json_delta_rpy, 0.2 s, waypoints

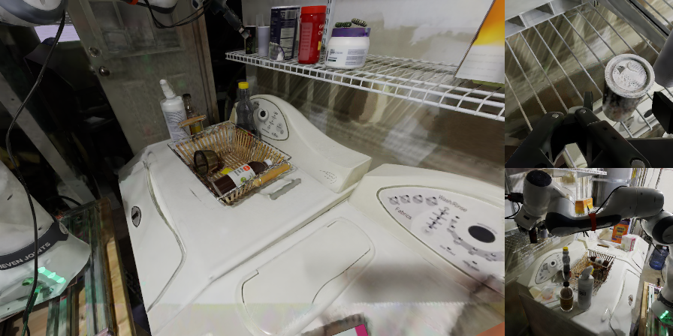R 784 220 370, 57 -32 -76, -54 -84 -6, 60. Camera 274 -544 437, 44 66 -60, 81 -58 -4

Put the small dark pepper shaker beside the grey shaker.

{"arm": {"position": {"x": -37.7, "y": 18.8, "z": 45.0}, "rotation": {"roll": -0.2, "pitch": -0.2, "yaw": -0.2}, "grip": 0.68}}
